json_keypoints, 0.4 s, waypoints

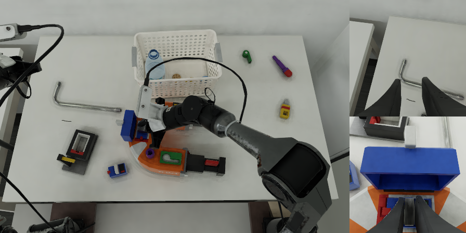R 282 86 100, 9 66 -75, 99 -13 0, 10. L 356 359 304, 65 12 -75, 17 -98 0, 21. Camera 2 5 856, 39 -1 -92, -1 -100 1
{"right": {"points": [271.1, 7.1, 189.3, 266.9, 88.1, 99.6, 296.4, 84.3, 99.7]}, "left": {"points": [277.7, 345.5, 394.0, 359.8, 339.2, 304.3, 352.6, 379.7, 304.3]}}

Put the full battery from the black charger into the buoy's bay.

{"right": {"points": [271.6, 7.1, 189.4, 259.4, 89.1, 99.6, 304.9, 83.3, 99.8]}, "left": {"points": [277.7, 345.5, 394.0, 359.8, 339.0, 304.3, 352.6, 379.9, 304.3]}}
